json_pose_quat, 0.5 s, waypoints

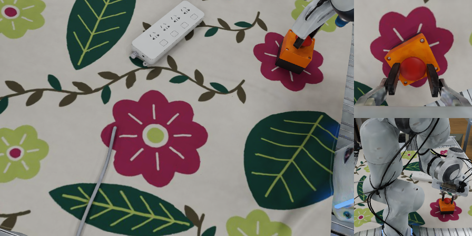R 185 -292 83, 1 1 -100, -47 -88 -1, 42. Camera 390 436 729, 2 -51 -86, -93 -32 17
{"arm": {"position": [0.185, -0.292, 0.083], "rotation": [0.004, -0.970, 0.244, -0.002], "gripper": 0.042}}

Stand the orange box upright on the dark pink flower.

{"arm": {"position": [0.185, -0.293, 0.084], "rotation": [0.003, -0.970, 0.244, 0.002], "gripper": 0.058}}
